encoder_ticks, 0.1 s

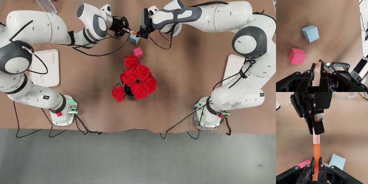R joints 2 27 43 -116 39 159 -87, 472 -9 181, -1 66 -75, 100 2 1, 13. L joints -13 10 -34 -127 -59 166 -35, 470 56 231, 22 -62 -75, 64 -49 59, 17. Camera -158 -11 1122, 23 0 -97, 1 -100 0
2068,2358,2542,726,2488,3855,1058,13,1902,2162,1660,602,1371,3942,1647,17

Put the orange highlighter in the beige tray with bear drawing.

2064,2355,2546,722,2490,3856,1056,0,1901,2163,1659,603,1372,3944,1645,57
